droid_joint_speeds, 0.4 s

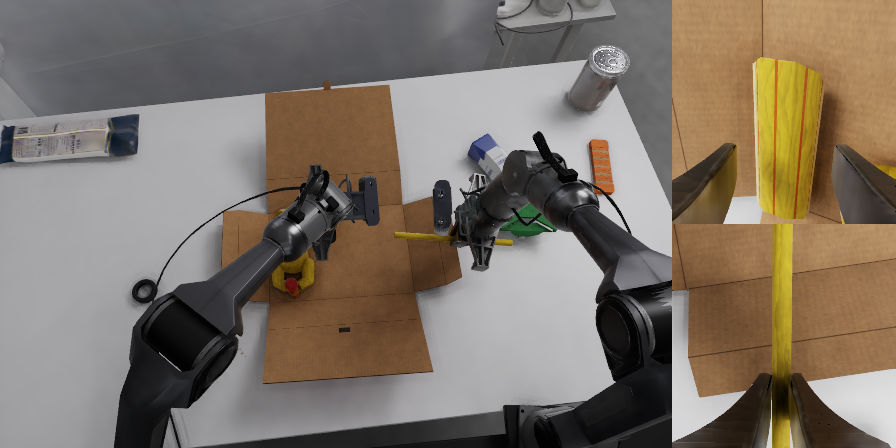R joints 20 101 -64 16 55 -83, 323 -222 84, 6 25 -97, 98 -21 1, 9. L joints -43 124 -102 21 58 40, 406 11 63, 38 7 -92, -92 6 -38, 50. Camera -2 3 875, 43 -3 -90, -12 -99 -3

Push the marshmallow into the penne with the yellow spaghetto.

[0.00, 0.00, 0.00, 0.00, 0.00, 0.00, 1.00, -0.01, -0.39, 0.56, 0.29, -0.41, 0.22, 0.62]
